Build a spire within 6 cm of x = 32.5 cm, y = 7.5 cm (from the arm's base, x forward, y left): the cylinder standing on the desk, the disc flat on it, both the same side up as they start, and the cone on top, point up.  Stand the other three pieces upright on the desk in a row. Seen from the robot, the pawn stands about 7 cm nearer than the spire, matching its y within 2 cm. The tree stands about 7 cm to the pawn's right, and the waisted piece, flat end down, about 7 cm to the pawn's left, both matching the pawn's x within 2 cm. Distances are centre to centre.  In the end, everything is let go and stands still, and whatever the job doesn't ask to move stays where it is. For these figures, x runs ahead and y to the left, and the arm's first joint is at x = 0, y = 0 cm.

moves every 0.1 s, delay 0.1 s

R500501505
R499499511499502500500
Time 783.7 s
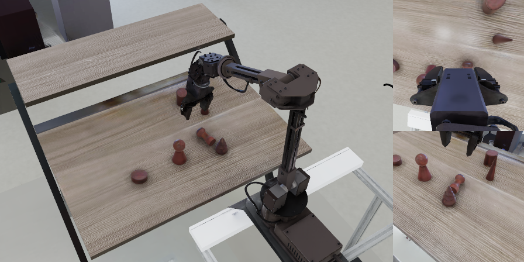C547 R502694444486599503424491435050

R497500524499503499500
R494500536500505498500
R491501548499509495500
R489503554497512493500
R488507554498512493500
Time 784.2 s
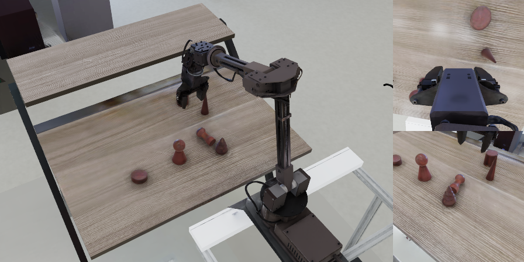C547 R499696458493600500421495439050

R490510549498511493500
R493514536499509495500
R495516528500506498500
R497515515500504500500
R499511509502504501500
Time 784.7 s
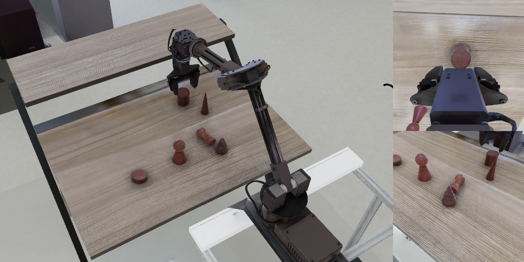C547 R495703475504600496415501448050

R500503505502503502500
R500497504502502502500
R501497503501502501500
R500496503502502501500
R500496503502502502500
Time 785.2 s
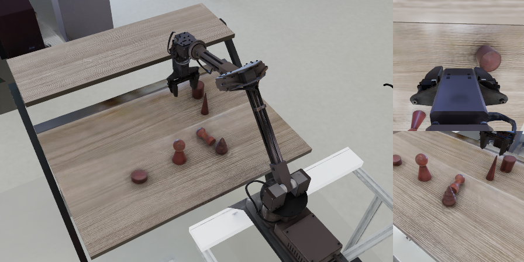C547 R495705476504600497414502449050

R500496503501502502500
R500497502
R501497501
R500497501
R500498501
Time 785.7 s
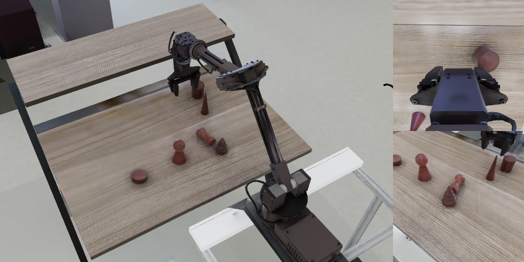C547 R495705477504600497414502450050

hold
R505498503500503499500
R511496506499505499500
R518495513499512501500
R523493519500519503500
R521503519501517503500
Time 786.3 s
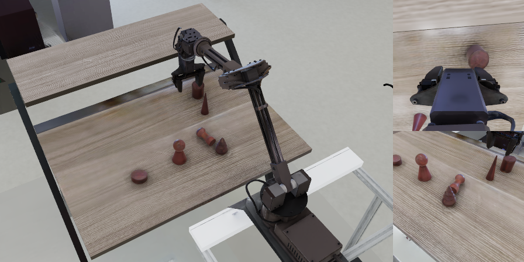C547 R499703480502600498408501461050

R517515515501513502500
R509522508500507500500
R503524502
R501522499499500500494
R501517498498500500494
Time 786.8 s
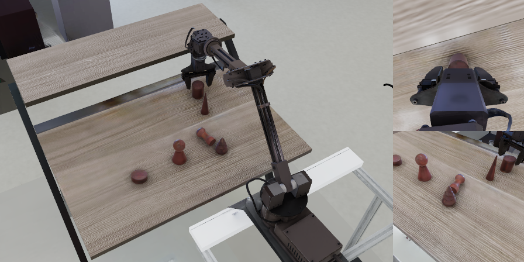C547 R505709486500600500403500476049

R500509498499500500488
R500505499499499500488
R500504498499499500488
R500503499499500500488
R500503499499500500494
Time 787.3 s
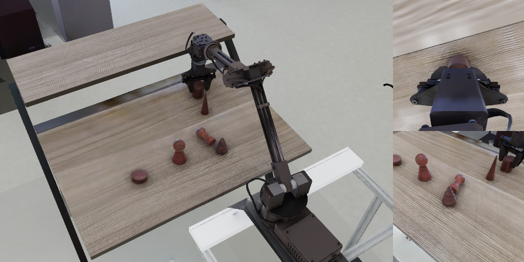C547 R505712486500600499403500476036

R499503498499499500494
R500502499499499500494
R500502499499500500504
R499502499
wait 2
R500491499
R499481499
R496469495500498500500
R492457493502497501500
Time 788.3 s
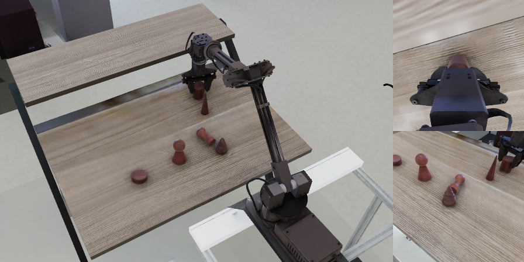C547 R506711484501600495403500476036

R488456482503495501500
R486456472503493501500
R479471457503491501500
R475485449504489502500
R473497444503488502500
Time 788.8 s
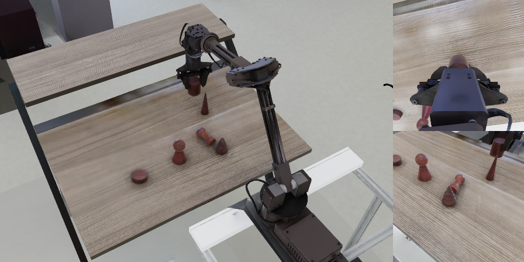C547 R501698472502600495406500467036

R473503442502488501500
R477508447502490500500
R480511452503491500500
R485513464503493500500
R488516472501495500500
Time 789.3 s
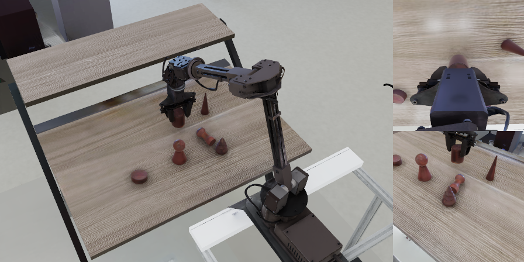C547 R491704447502600497412500453036

R493512485
R497508494
R499502499
hold
R499498500
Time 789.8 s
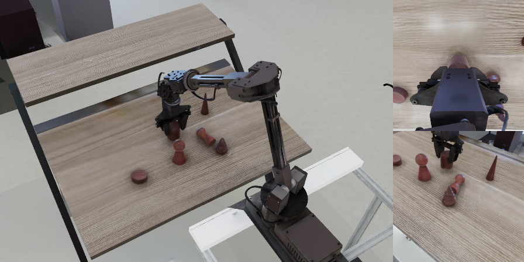C547 R488709442501600498413500450036

R499497500
R499497500
R500498500
hold
hold
hold
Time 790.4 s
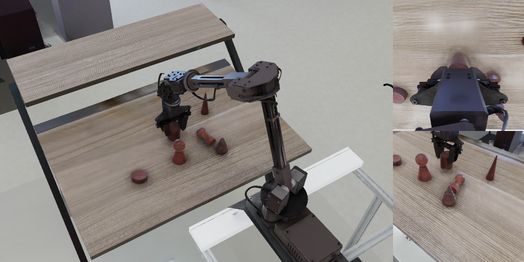C547 R489709442502600498413500450036

hold
R500504500
R500508500
R500510500
R500509500
R501508500
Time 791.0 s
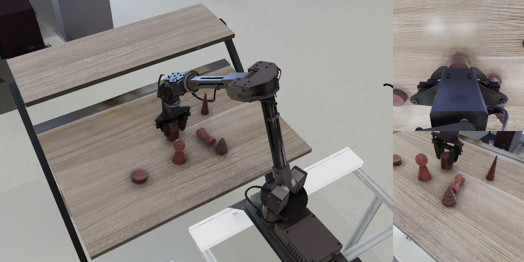C547 R488710442500600499413500450036

R501506500
R501504500500500499515
R501503500500500499515
R501503499500500499511
R500503498
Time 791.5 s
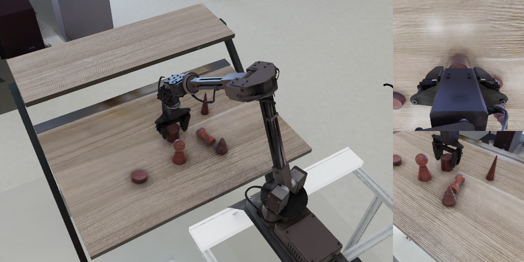C547 R488712442501600500413500450049

R500502499
hold
hold
hold
hold
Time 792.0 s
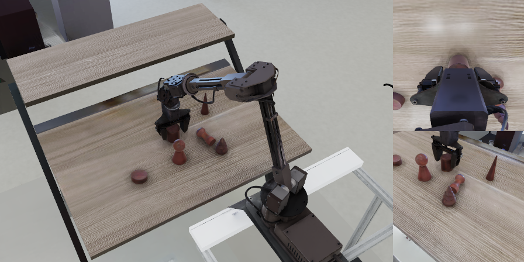C547 R488712442501600499413501450050

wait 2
R500492500
R500484500
R499472498500499501500
R500463495
R502455484501500503500
R505456471500501502500
R506465464
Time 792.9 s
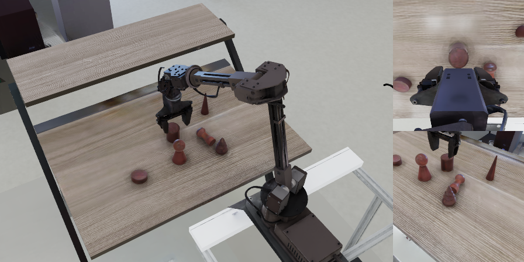C547 R490700438503600497413501451050

R507475461
R505490469501499502500
R501499478502499503500
R501507488
R500509495500499501500
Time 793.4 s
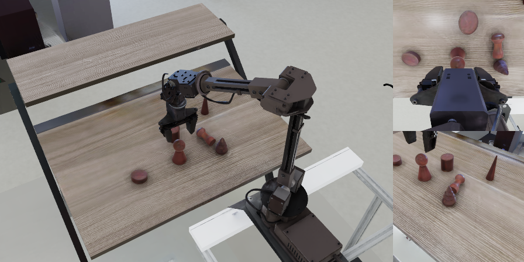C547 R493695424502600498413501451050

R500505498
hold
hold
hold
R500503499
R500507500
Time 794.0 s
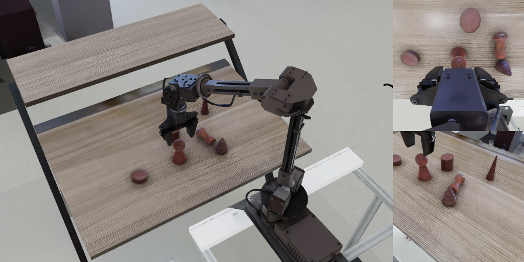C547 R493696423502600498413501451050

R500514500
R500519500
R500520499
R501518499
R500513499500500499494
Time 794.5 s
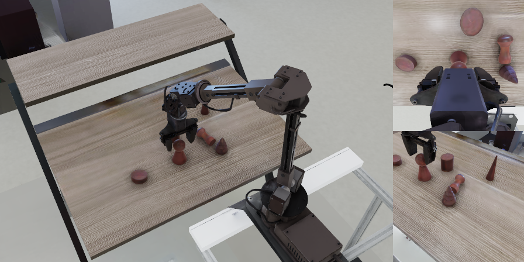C547 R492703424500600500413500451050

R501509499499500499494
R500505499499499499488
R500502500500500499488
R500501500500500500488
R500501499499500500488
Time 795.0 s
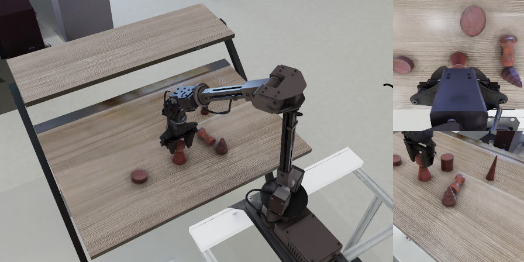C547 R492705423501600499413501451034

R499501500500500500488
R500501500500500500488
R500501500500500500494
R500494499500500500494
R500487499500499500494
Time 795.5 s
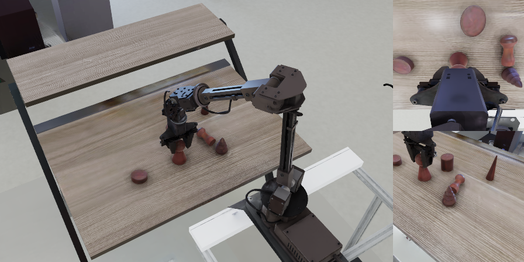C547 R492705424501600499413500451031

R505482505500500500504
R510480510
R510484513
R512491512
R506499509
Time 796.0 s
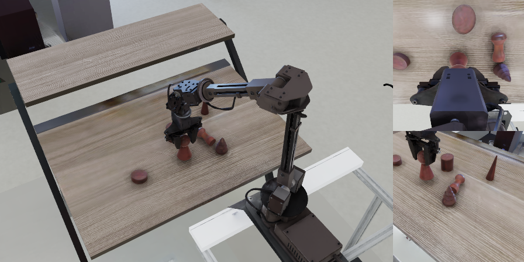C547 R496702425503600498413501451031

R501503507
R500503503
hold
hold
R502500501
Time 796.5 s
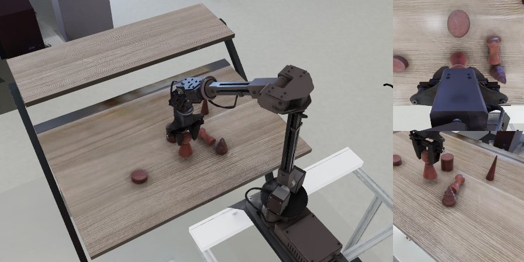C547 R497702427502600499413501451031

hold
hold
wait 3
R500503500
R500506500
R501510500
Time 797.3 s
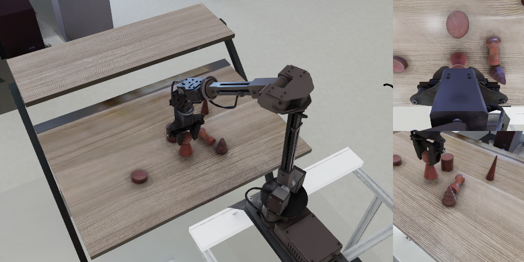C547 R497702427501600499413501451031

R501511500
R501509500
R500506500
R500503500500500500517
R501502499500500500517
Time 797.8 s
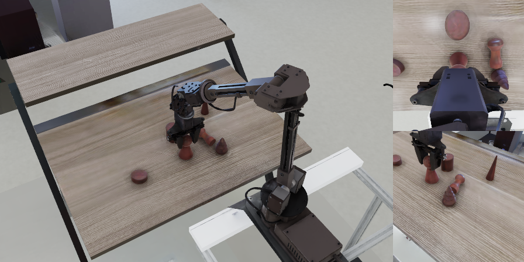C547 R497705427501600499413501451033

R501502499500500499511
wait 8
R500493500
R500486499
R501475501497499499500
R502467503495498498500
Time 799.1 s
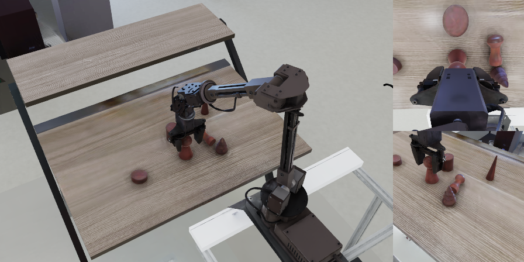C547 R498705426505600496413502451047

R507465513491496495500
R515470519486494491500
R522484528482494487500
R528499531480494485500
R524515527481496486500
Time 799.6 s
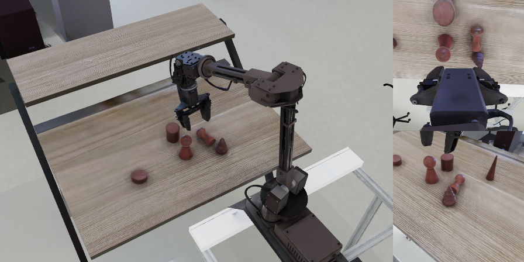C547 R505692432522594474420502440047

R519525521482497488500
R509529514488497493500
R502529510494498496500
R501520505497499498500
R501513502
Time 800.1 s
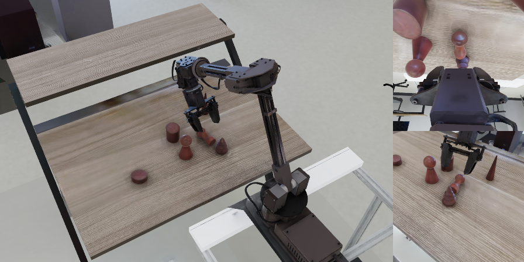C547 R511703438538581454423500436047

R500505502
hold
hold
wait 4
R499506499
R498511499500499500500
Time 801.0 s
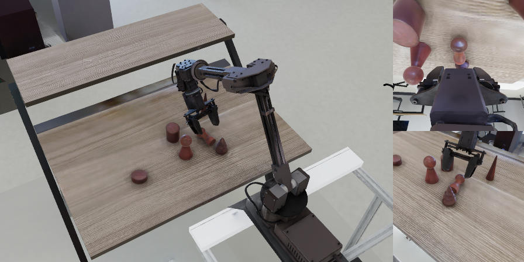C547 R511705439537581455423500436047

R498517499
R499522498
R500518497499499499494
R500513497499499499494
R500506498499499499488
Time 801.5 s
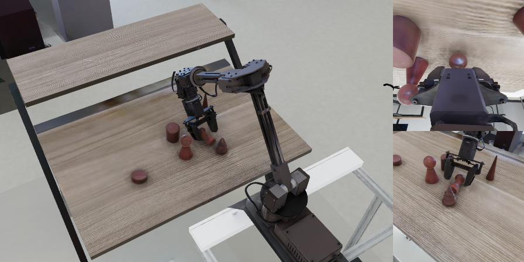C547 R511712440537582455423500436043

R500502498499499500488
R500501498499499500488
R500500498500500499488
R500500498500500500488
R500501497499500500488
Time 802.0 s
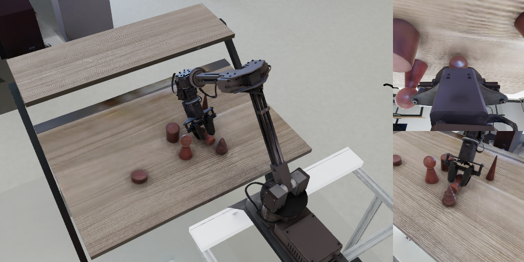C547 R511713440537581455424499435022

R499500498500500500489
R500500499500500500494
R500492499500500500494
R499484500500500500494
R498472499505503497504
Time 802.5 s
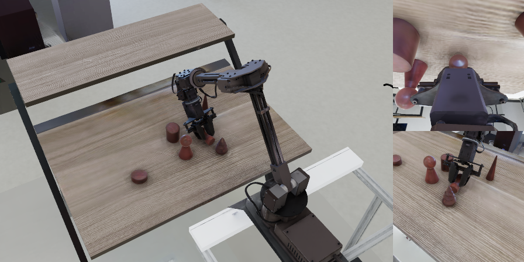C547 R511713440538581455424499435019

R498462499511506495500
R493452495523510492500
R490449491532514489500
R480454485537514492500
R473463482539514496500
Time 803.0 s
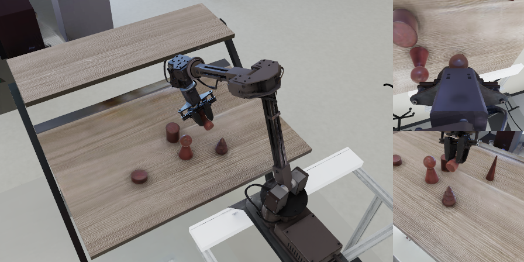C547 R509695438545586477416532456019

R469476477539514499500
R467484474538514500500
R466494472537513503500
R465501471537512505500
R466512472537511508500
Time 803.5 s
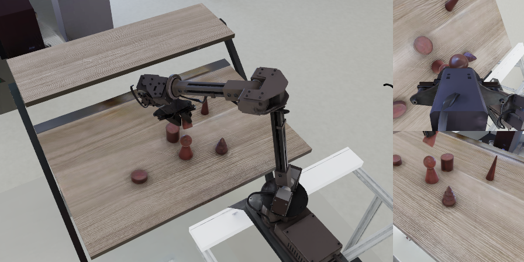C547 R495687429549583525413547516019

R467520473537511510500
R475534477533508510500
R481542482529506510500
R490539489520504507500
R495533495513502504500
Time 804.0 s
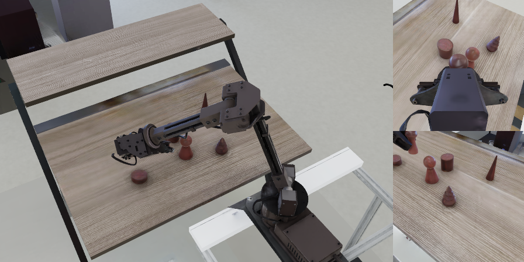C547 R483699421543565563414507551019

R498522498506501502500
R499514498
R500506499
R500503500
hold
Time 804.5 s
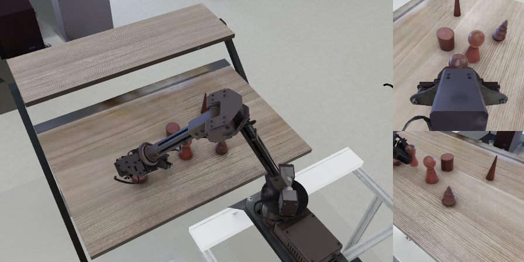C547 R482707420542561568415501552019

hold
hold
hold
R500503500
R500507499500500499500
R500510499
